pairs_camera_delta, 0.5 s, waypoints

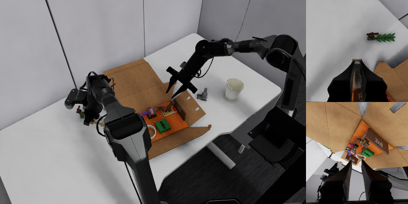R 75 -38 1010, -56 71 44, 76 65 -7, 25. L -237 60 964, -27 55 79, 23 -76 61, 13. Camera 879, 0 -64 -76

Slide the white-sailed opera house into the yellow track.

R: position x=+42 y=-6 z=-7 rotation rx=+21.6 ry=-17.7 rz=-15.7 grip=+1 | L: position x=+87 y=-73 z=+10 rotation rx=+0.9 ry=+18.7 rz=+24.4 grip=-13
